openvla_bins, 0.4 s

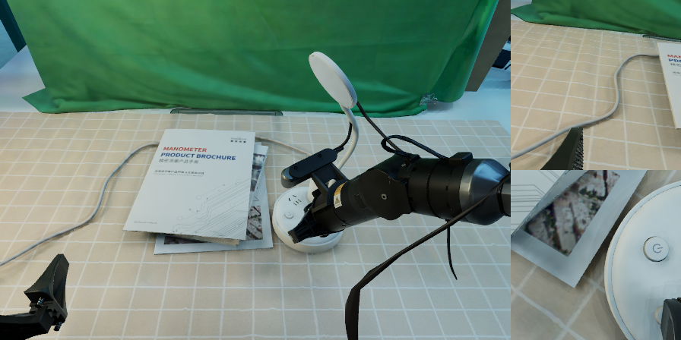R 92 89 549, -29 34 89, 81 -41 42, 0. L -290 124 384, -8 -54 84, 99 -13 1, 100. Camera 514, 3 -69 -72

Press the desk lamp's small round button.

131 144 137 116 133 122 0 128 128 128 128 128 128 255
